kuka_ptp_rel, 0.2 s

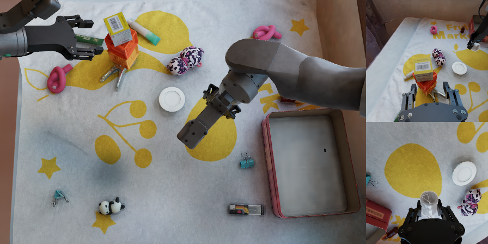R joints 85 30 -118 -94 0 15 50, 393 -89 72, 9 10 -99, 64 76 14, 31. L joints -58 58 79 -75 -54 2 -47, 513 181 178, 32 -79 -53, -93 -37 -1, 58. Camera 154 9 846, 25 -3 -97, -1 -100 2

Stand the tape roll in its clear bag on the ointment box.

R: PTP_REL {A1 -0.60, A2 1.55, A3 2.20, A4 1.69, A5 2.71, A6 -2.57, A7 -0.62}
R: GRIP(24.8)
L: PTP_REL {A1 0.50, A2 2.74, A3 0.42, A4 -3.27, A5 1.37, A6 -0.24, A7 -0.45}
L: GRIP(52.4)
